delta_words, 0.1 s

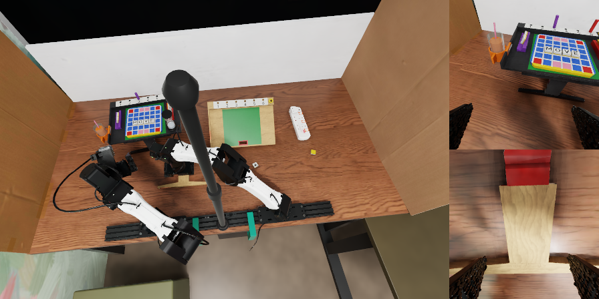R -223 970 398, -1 100 0, 100 1 8, 79. L -439 769 383, -30 43 85, 94 0 34, 94. Camera 1011, -2 88 48, 100 2 0

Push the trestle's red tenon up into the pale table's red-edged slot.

R right 2 down 17 near 1 tipright 1 close 1 L tipaway 0
